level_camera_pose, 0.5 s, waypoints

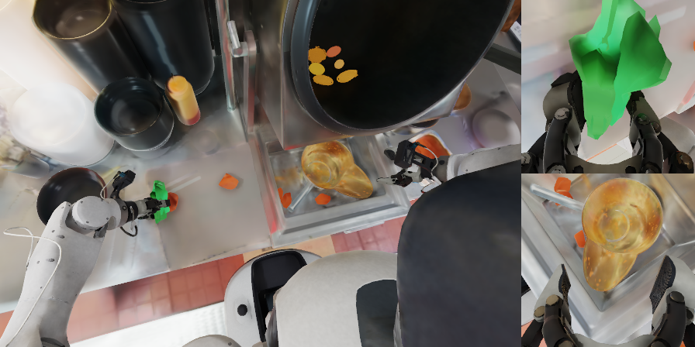R 423 739 248, -66 70 26, 37 0 93, 91. L -262 840 136, 45 85 27, 80 -52 30, 39. Camera 870, 6 96 28, 100 -6 0
R606685312434570526537500593091 L435710284545585527580448530039

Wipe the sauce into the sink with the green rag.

R606685312434570526537500593092 L453710290547584526580447528034
